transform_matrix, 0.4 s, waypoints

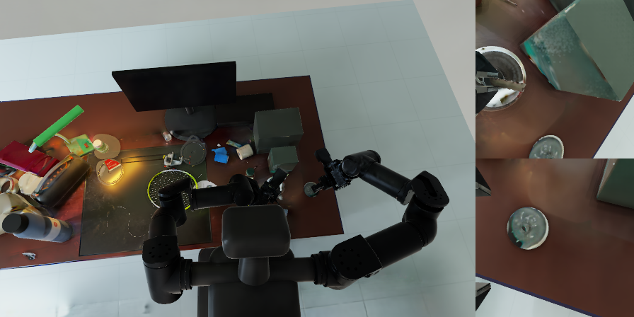R 323 -353 107, 0 1 -100, 34 -94 -1, 88. L 333 -140 88, 43 -36 -83, -64 -77 1, 9. Camera 28 37 1344, 33 -1 -94, -4 -100 0
right matrix: 0.941 0.339 0.000 0.323 0.339 -0.941 0.008 -0.353 0.003 -0.008 -1.000 0.107; gripper: 0.088
left matrix: 0.636 -0.641 0.429 0.333 -0.528 -0.767 -0.365 -0.140 0.563 0.005 -0.826 0.088; gripper: 0.009

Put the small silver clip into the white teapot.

left matrix: 0.637 -0.641 0.428 0.337 -0.528 -0.768 -0.363 -0.145 0.561 0.005 -0.827 0.070; gripper: 0.000
